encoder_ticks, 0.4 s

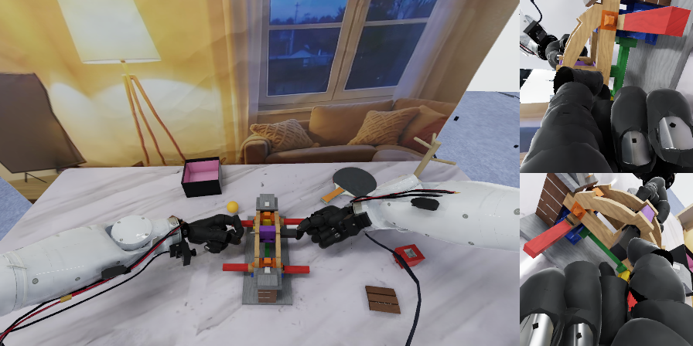R joints -11 -50 -34 -67 97 16 31, 465 -102 119, -23 97 1, -2 -1 100, 29, tips -57 -111 190, -46 -149 201, -50 -116 104, -25 -109 113, -14 -106 107. L joints 33 -51 12 -64 -67 -22 -23, 465 47 110, -23 -97 11, 64 -24 -73, 0, tips -9 132 200, -4 126 193, -23 116 122, -2 109 119, 11 106 112. Camera 164 -9 619, 72 1 -69, 0 -100 -2
1928,1475,1664,1289,3152,2231,2397,29,-57,-111,190,-46,-149,201,-50,-116,104,-25,-109,113,-14,-106,107,2422,1469,2182,1323,1289,1800,1787,0,-9,132,200,-4,126,193,-23,116,122,-2,109,119,11,106,112

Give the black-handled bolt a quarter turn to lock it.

1927,1470,1668,1274,3159,2233,2377,32,-57,-111,190,-46,-149,201,-50,-116,104,-25,-109,113,-14,-106,107,2422,1469,2182,1323,1289,1800,1787,0,-10,132,200,-4,126,193,-23,116,122,-2,109,119,11,106,111
